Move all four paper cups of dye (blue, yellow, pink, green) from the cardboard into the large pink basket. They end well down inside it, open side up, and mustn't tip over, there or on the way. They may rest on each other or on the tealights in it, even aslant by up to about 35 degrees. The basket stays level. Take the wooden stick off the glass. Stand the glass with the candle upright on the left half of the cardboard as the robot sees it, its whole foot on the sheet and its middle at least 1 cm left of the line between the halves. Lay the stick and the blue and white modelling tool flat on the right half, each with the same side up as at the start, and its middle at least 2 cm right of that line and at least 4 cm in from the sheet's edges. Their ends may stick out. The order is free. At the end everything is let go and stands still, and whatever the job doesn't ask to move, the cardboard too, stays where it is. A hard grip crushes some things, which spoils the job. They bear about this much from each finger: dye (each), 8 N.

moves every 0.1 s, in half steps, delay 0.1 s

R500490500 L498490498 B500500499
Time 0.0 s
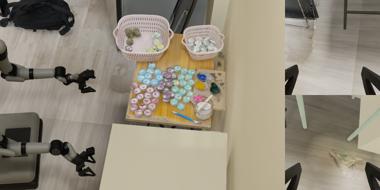C551 R446999567574567490507478403089e329992571 L438999711574565518506520402089e321992693

R494486504 L495486492
R492466505504500502500 L493466489496502504500
R487456507506498504500 L485458491496504506500
R488436505506498502500 L483436489494504506500
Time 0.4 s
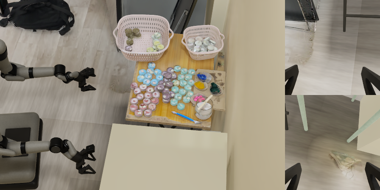C551 R446999568574567491507479403089e329991570 L438999710574565517505520402089e320992694

R484426505506498504500e488504493 L479428486491504507500
R481410507508498505500e496500494 L479412483491506507500
R483398509508498505500 L479400479491508507500
R485394513510496505500 L479390481491508507500
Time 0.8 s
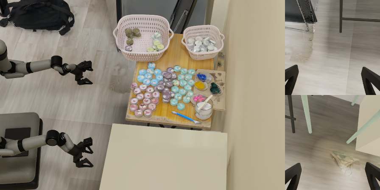C551 R444999569572569494509483402089e328991568 L434999708572568512502515401089e319990697

R485392511508496505500 L485384481492508505500
R491378509508498501500 L487378479492508503500
R489382511508496503500 L485382479492508505500
R489386511508496503500 L485382479492508505500
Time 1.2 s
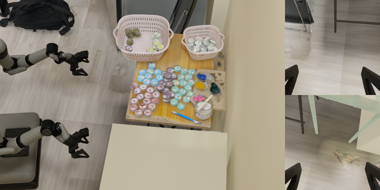C551 R440999570570572499511488401089e333987565 L430999706569572506498510401089e323986701

R491382513508496503500 L488378477492508503500
R491380513510496503500 L487380489496510500500
R492424499 L488420497500502506500
R490412495502500502500 L490416499500508500500
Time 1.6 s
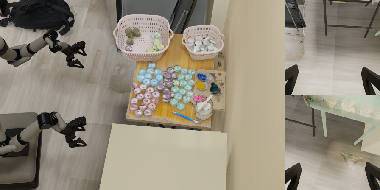C551 R438980574569572507515495401089e339978561 L428978701569572497492503400089e329976708

R492444499 L489446491498506504500
R496470498 L489468489499500510500
R494446504502500504500 L493446485498504506500
R490456505e493442508 L491452483497500510500
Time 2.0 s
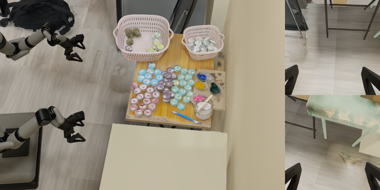C551 R438970573569572507515496401089e340967559 L428967701569572496490503401089e329965709

R491428513504498504500 L491432483498508504500
R493446508 L491448489500504506500
R495466508 L491470489501496510500
R493444510500500504500 L497448482502504506500
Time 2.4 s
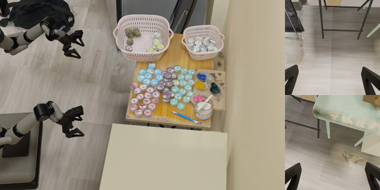C551 R437960575568573510516498401089e339958560 L427958699568573493488501401089e329955710

R493454514 L492454475499502510500
R493428518502496504500 L496430478500508504500
R495446514 L497448482500504506500
R495468508 L495468484501498508500
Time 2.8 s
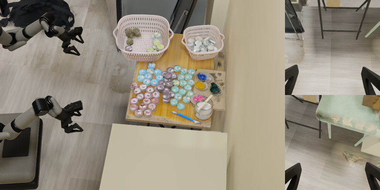C551 R436952577567574512518499402089e339948560 L427949696567574490485500401089e329946709

R497444516500498502500 L502448478502504504500
R495452514 L498454474499504508500
R496430522502496502500 L502434466500510504500
R497448518 L502446478502502506500
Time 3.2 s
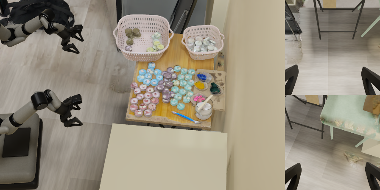C551 R436943579566574513519500402089e339939561 L428942692565575489483500401089e330936707

R498426528500494502500 L508422466500508500500
R499446520 L502446474502502506500
R500420526500494500500 L508426466502510502500
R497446520 L502446474501504508500
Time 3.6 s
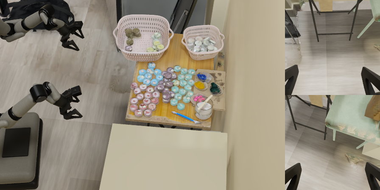C551 R436933583565574515523500403089e340928561 L429932687565575486480500402089e332926706

R500424528500494502500 L510420467500508502500
R496446522 L502446474502502506500
R500420526500496500500 L508424465502508502500
R499444520 L502446474502502506500
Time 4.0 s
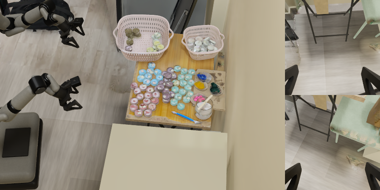C551 R437921587565574518527500404089e341918562 L431921682564575484476500403089e335914705

R498436524500496502500 L504430468502504506500
R498420528498494502500 L509422463502510502500
R499436520 L504438472504504504500
R499446518 L504442476502502504500
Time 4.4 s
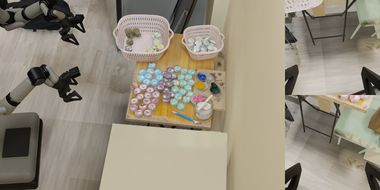C551 R437910592565573521530500405089e342907563 L433910676563575482472500404089e338903703

R497448518500498504500 L502448474502502506500
R497454518 L500456476502504506500
R497466510498498504500 L499460482
R497480508 L499474492
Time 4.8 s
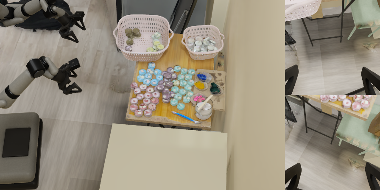C551 R437901595564574522532500405089e343898564 L434902672561577481470499404089e339894701

R496492502e502496502 L498488496
R496502500e500506502 L496498498
R498504500 L496502498
R498506500 L496502498
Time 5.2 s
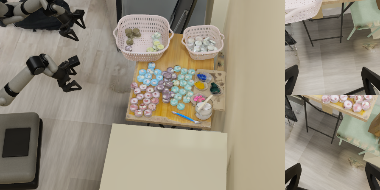C551 R437899595564574522532500405089e343895564 L434899671561577481470500404089e340891700

R498504500 L496502498
hold
hold
hold
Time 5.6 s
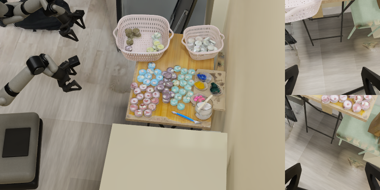C551 R437899595564574521532500405089e343895564 L434900671561577481470500405089e340891700

B505500499
B510500497
B515500497
B518500496
B519500496
B519500496
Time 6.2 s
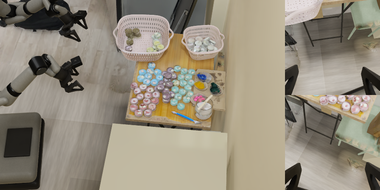C551 R440899595564574521532500405089e346895564 L437900671560577481469500405089e343891700

B519501496
B520501496
B520501495
B520501495
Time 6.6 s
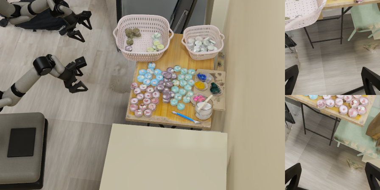C551 R445899594564574520531500405089e350895564 L443900670560577480469500405089e349891700

B520501496
B519501496
B519501496
B519501496
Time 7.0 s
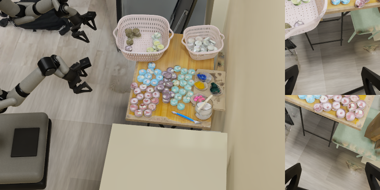C551 R450899593564574520530500405089e355895564 L448900669560577480468500405089e355891700

B519501495
B519501495
B519500496
B519500496
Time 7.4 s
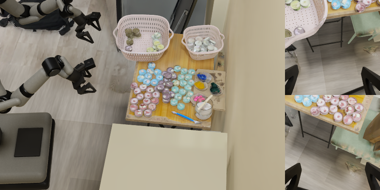C551 R454899592564574519529500404089e359895564 L454900668560577479467500406089e361891700

B520500496
B520501496
B520500496
B520500496
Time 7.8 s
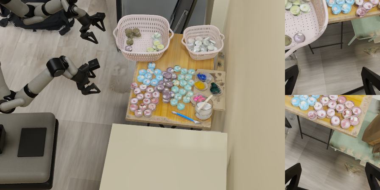C551 R459899591565574519528500404089e364895564 L459900667560577479466500406089e366891700

B519500496
B519500496
B519500496
B519500495
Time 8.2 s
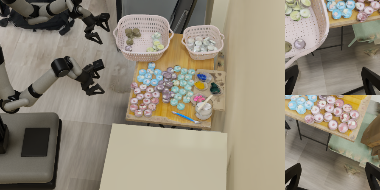C551 R464899590565574518527500404089e369895564 L465900666560577478465500406089e372891700

B520500495
B520499496
B520499496
B519499496
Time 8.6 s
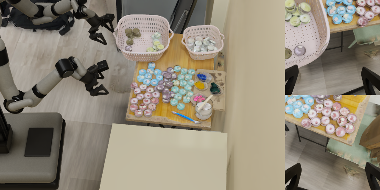C551 R469899589565574517526500404089e373895564 L470900665559577478464500407089e378891700

B519499496
B519499496
B519499496
B520499496
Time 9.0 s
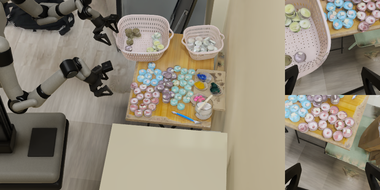C551 R473899588565574517526500403089e377895563 L475900664559577477464500407089e383891699

B520499496
B520499496
B520500495
B519500495
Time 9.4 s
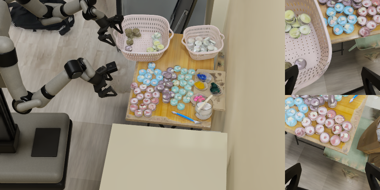C551 R478899587565574516525500403089e382895563 L481900663559577477463500407089e389891699

B519500496
B519499496
B519499496
B520499496
